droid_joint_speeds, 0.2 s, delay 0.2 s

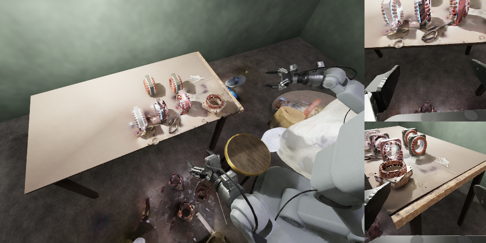R joints -101 63 72 133 40 -30 -26, 418 -324 171, 92 27 -28, 28 -96 0, 100. L joints 68 -29 -35 -121 -59 41 8, 521 248 145, 75 -41 -51, -49 -87 -3, 86. Camera 431 508 825, 29 -46 -84, -85 -53 0

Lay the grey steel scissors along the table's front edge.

[0.00, 0.00, 0.00, 0.00, 0.00, 0.00, 0.00, 0.00, -2.21, -0.41, 2.27, 1.00, -0.34, 0.00, 0.34, 0.32]
